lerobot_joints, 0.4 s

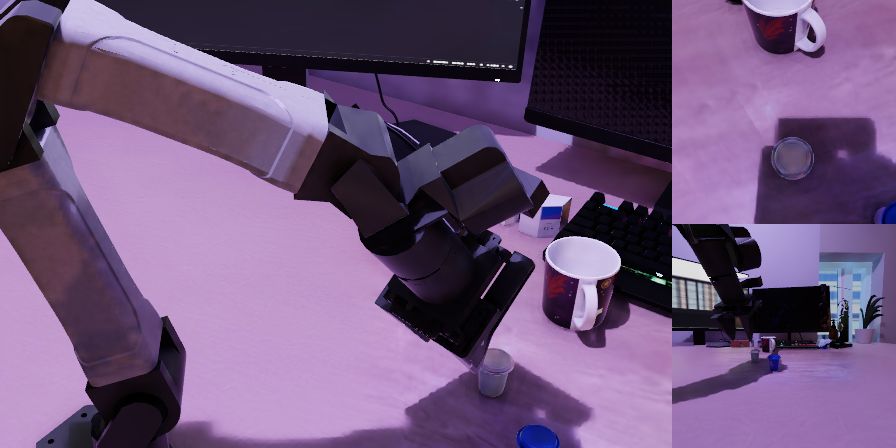R joints -52 73 48 -33 -24 -32, 214 -192 94, 62 -12 -78, -21 -98 -2, 54. Camera -336 -441 611, 70 47 -54, 56 -83 0
{"j1.pos": -51.6, "j2.pos": 73.1, "j3.pos": 47.5, "j4.pos": -32.8, "j5.pos": -24.2, "j6.pos": -32.1, "grip.pos": 73}

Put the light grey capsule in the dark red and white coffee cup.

{"j1.pos": -49.5, "j2.pos": 77.0, "j3.pos": 47.8, "j4.pos": -26.7, "j5.pos": -22.3, "j6.pos": -29.4, "grip.pos": 74}
